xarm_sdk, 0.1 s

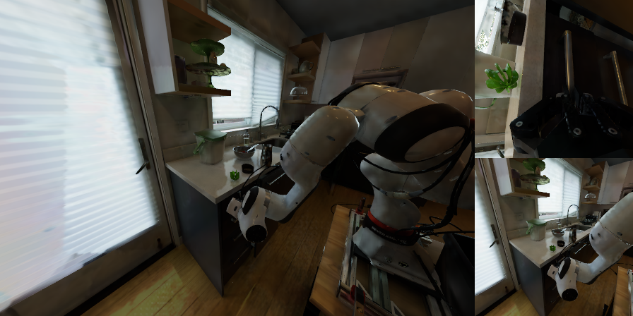R 566 178 -76, 72 -62 -32, -41 -1 -91, 15. Camera 159 659 413, 63 -69 -36, -74 -68 1
arm.set_servo_cartesian([566.2, 177.6, -76.2, -109.5, -15.0, -125.4])
arm.set_gripper_position(143)

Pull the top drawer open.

arm.set_servo_cartesian([511.7, 176.7, -74.2, -109.4, -14.7, -125.8])
arm.set_gripper_position(0)
